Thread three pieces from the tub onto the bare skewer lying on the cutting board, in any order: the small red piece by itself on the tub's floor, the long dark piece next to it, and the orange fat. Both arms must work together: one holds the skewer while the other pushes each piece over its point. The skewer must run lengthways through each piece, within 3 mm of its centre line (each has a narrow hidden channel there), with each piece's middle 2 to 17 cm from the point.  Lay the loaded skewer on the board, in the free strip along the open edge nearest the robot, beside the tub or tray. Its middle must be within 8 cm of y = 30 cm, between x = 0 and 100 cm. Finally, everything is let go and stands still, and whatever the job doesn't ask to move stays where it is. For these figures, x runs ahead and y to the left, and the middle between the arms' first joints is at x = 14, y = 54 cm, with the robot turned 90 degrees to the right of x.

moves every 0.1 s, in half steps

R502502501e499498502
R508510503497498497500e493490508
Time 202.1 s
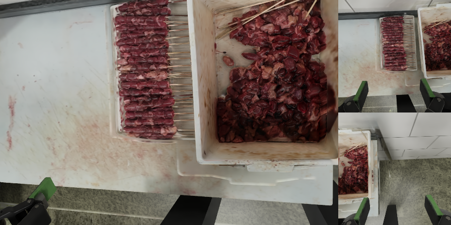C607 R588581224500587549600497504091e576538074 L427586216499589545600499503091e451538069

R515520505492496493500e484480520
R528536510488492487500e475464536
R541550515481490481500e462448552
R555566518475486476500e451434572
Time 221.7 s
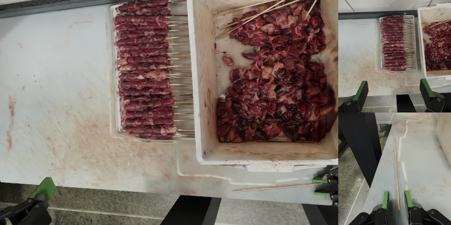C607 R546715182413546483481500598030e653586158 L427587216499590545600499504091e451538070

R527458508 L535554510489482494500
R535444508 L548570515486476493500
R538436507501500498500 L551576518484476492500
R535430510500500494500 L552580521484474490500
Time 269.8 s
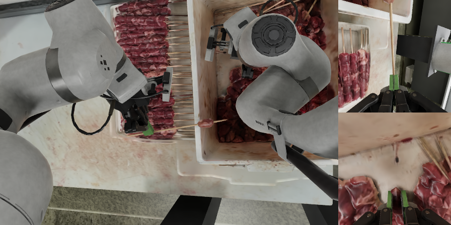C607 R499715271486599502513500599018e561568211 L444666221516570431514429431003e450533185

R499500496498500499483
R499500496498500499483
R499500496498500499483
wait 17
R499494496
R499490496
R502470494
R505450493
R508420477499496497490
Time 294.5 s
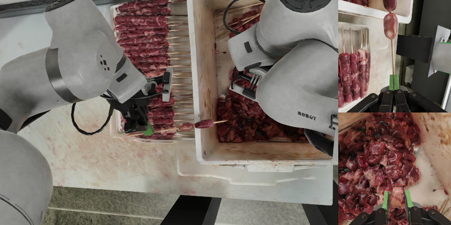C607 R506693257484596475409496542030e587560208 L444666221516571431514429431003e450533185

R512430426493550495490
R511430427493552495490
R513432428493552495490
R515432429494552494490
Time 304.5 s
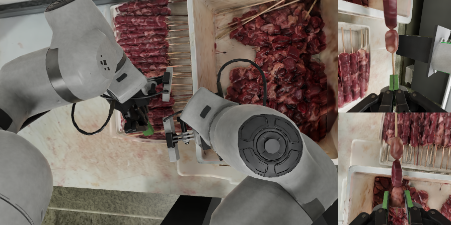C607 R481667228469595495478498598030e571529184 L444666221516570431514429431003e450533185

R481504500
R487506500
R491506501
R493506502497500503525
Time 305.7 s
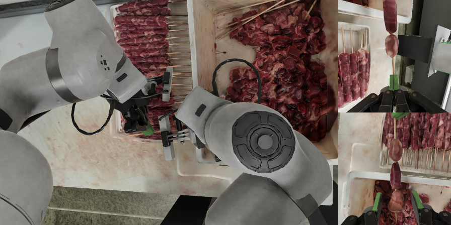C607 R479668228468594494479499598054e571530186 L445666221516570431514429431003e450533185

hold
hold
hold
hold
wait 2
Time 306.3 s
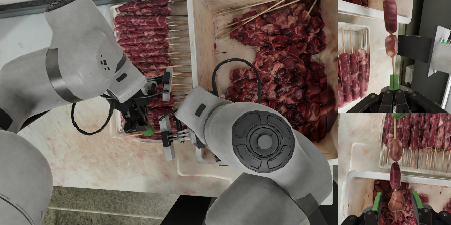C607 R479668228468594494478499598054e571530186 L445666221516570431514429431003e450533185

hold
hold
R506484500
R512468502
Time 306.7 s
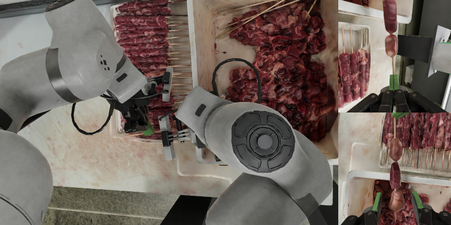C607 R479668228468594494478499598054e571530186 L445666221516570431514429431003e450533185

R521448506
R533432508
R553430517 L491500484501504498498
R573436522 L481502470503506499498
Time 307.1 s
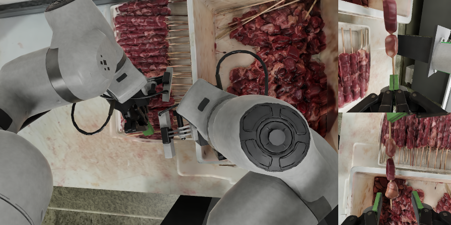C607 R482659231468594494479499598054e576527182 L444666221516570431513429431003e450533185

R569456516 L480502465503506499498
R573464515 L465502443504510499498
R571468515 L454502426508514501498
R574464520 L444502412510516501498
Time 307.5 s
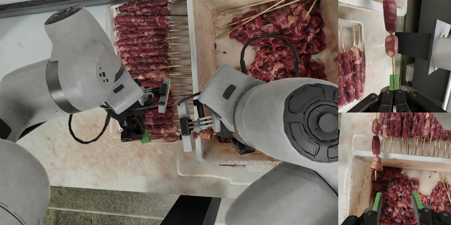C607 R492653236468595494480499598054e582523176 L441668214514570430510429431003e450531183

R571464521 L441500403511518500498
R567468520 L443500399511518500498
R562470518 L443500399513518498498
R545478510 L456498421513516500498
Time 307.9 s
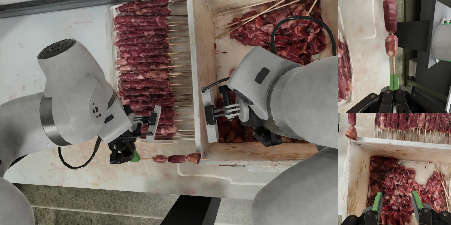C607 R502649241468595494480500598054e587522172 L433669202510572431505430428003e447526177

R534482506 L462516429519514500498
R527484503 L464536434527514501498
R523484502 L464548434532514501498
R516486502 L471564443536510500498
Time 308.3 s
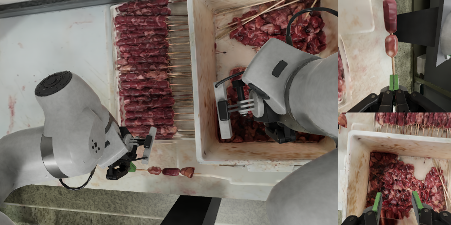C607 R506647242469595494480500598054e589521170 L429674195506578437501437422003e446523172

R509490499 L481574459540508500498
R503492497 L488570474539506499498
R499494496 L494574481539504499498
R499494496 L500582487541502498498
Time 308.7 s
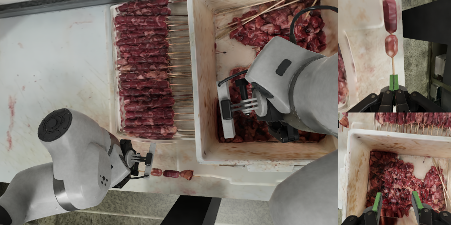C607 R507647242469595494480500598054e589521169 L426687191505590456499456410003e444523172

R501494496 L501580490537502498498
R501494496 L498588487536502500498
R503498497 L496594488536502500498
R503500497 L495586490532502501498
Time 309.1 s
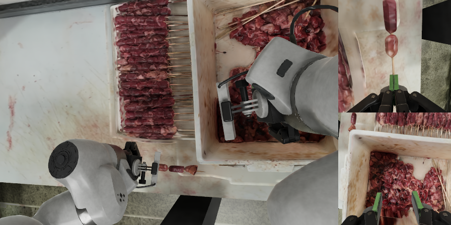C607 R507646242468595494479499598054e588520168 L427697191505596472499472404002e441527178

R503502497 L494584487528502499498
L495580490526502499498
L498568493520500499498
L502556494511500500498
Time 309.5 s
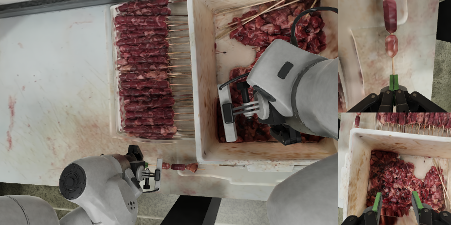C607 R508646242469595494478499598054e587519167 L425709188505599485500485401002e426539187

L506540500
R496500501 L509530510
R496500501 L509520512504504499498
R496500501 L507516509
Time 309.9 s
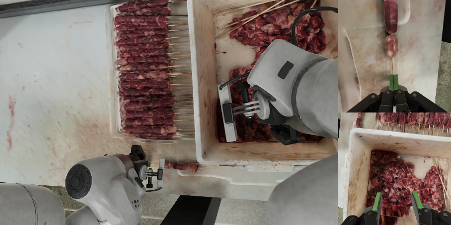C607 R508646242469595494478499598054e587519167 L425713188505599486500486401002e423544191

R496500501 L506512506
R496500501 L505510504
R496500501 L505508504
R496500501 L505506504
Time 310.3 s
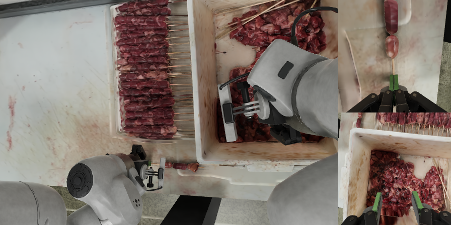C607 R508646242469595494478499598054e587519167 L425714188505599486499486401002e422545191

R496500501 L505506504503502499520
R496500501 L505504504503502499520
R496500501 L504504501503502499517
L504502501502500501507
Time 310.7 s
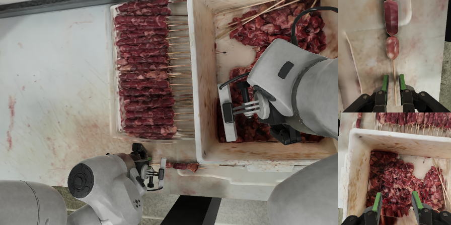C607 R508646242468595494479499598054e588519167 L426715189505599487498487401022e422546192

L501490503
L501476503
L500452506
L499432508
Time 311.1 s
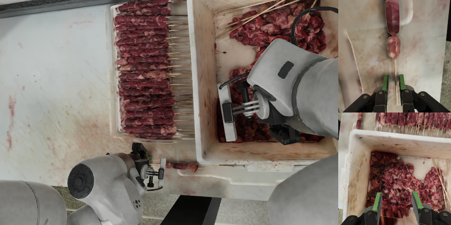C607 R507646242468594494479499598054e588520168 L425714190505599488498488401022e422545191

L501432504
L502426501
L501428496
L503430492
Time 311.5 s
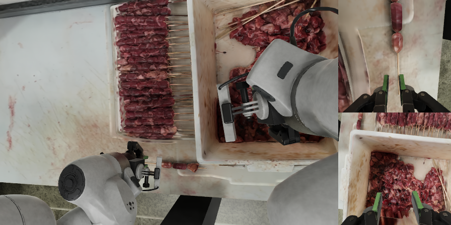C607 R507646242468594494478499598054e588520168 L425707192506599489498489401022e424538186

L503436492
L503446491
L503452491
L503456491
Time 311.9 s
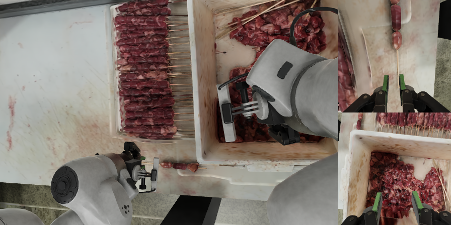C607 R507646242468594494478499598054e588520168 L425703192505599489498489401022e427533181

L503458491
L503458491
L503456491
L505462491
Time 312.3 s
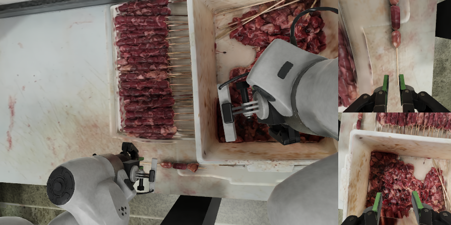C607 R507646242468594494479499598054e588520168 L424700192505599489498489401022e429530179

L505468491
L506472489
L506476489
L506478489
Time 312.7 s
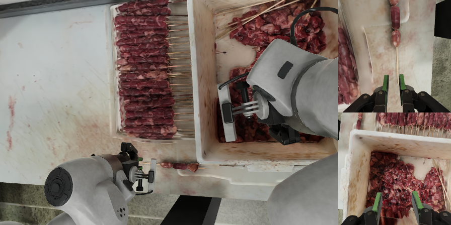C607 R507646242468594494479499598054e588520168 L424699192505599488498489401022e430529177

L506480489
L505480493
L503484497
L501490498
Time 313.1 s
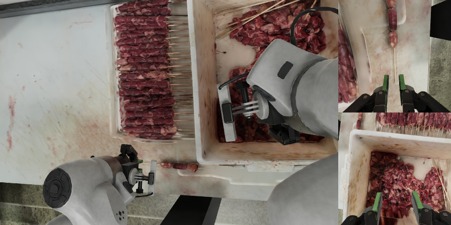C607 R507646242468594494479499598054e588520168 L425697191505599487498487401022e432527175

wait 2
L500504500
L499506502
L499506502
L499506502
L499506502
L499506502
L499506502
L499506502
L499506502
